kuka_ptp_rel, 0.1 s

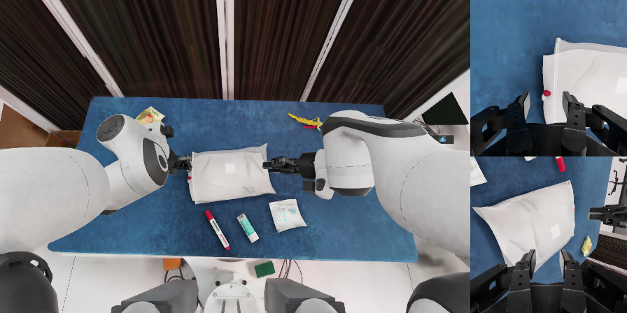R joints 1 8 -4 -147 81 129 70, 445 -136 123, 20 75 -63, 2 64 77, 32. L joints -5 11 -5 -145 -36 157 -28, 454 151 76, 3 -26 -97, 11 -96 26, 42. Camera 193 -12 860, 36 -2 -93, -1 -100 1

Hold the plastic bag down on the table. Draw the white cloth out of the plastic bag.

R: PTP_REL {A1 0.01, A2 0.71, A3 0.20, A4 0.14, A5 1.91, A6 0.05, A7 -0.28}
R: GRIP(32.3)
L: PTP_REL {A1 0.03, A2 -0.06, A3 0.00, A4 -0.03, A5 -0.09, A6 0.11, A7 0.10}
L: GRIP(41.7)
